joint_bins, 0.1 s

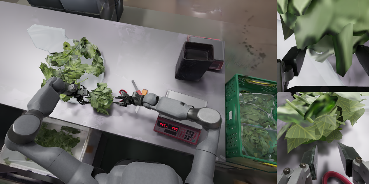R joints -152 -74 98 81 83 -6 -14, 507 259 53, 12 86 -50, 99 -13 1, 35. L joints -70 -36 138 -70 -60 -20 59, 503 452 40, 16 -40 -90, -98 -13 -12, 71. Camera 103 37 1076, 43 5 -90, 12 -99 0

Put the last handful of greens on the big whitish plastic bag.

127 126 128 126 128 129 128 102 128 128 128 126 129 129 125 202
